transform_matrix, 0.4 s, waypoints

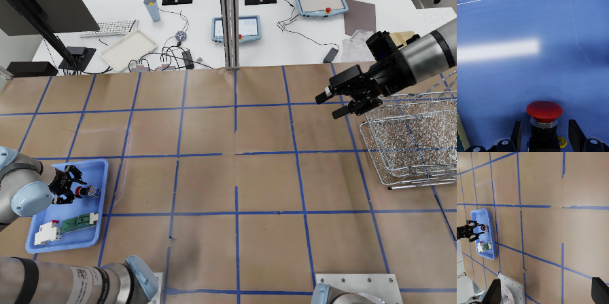R 512 -229 362, -7 71 -70, -2 -70 -71, 88. L 401 593 40, 0 0 -100, 100 -6 0, 51. Camera 202 -14 811, 41 5 -91, 0 -100 -5
right matrix: 0.997 -0.023 -0.068 0.512 0.032 -0.701 0.712 -0.229 -0.065 -0.713 -0.699 0.362; gripper: 0.088
left matrix: 0.059 0.998 -0.005 0.401 0.998 -0.059 0.001 0.593 0.001 -0.005 -1.000 0.040; gripper: 0.051

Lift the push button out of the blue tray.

right matrix: 0.994 -0.027 -0.103 0.512 0.084 -0.393 0.916 -0.230 -0.065 -0.919 -0.388 0.362
left matrix: 0.061 0.998 -0.004 0.401 0.998 -0.061 0.001 0.594 0.001 -0.005 -1.000 0.019
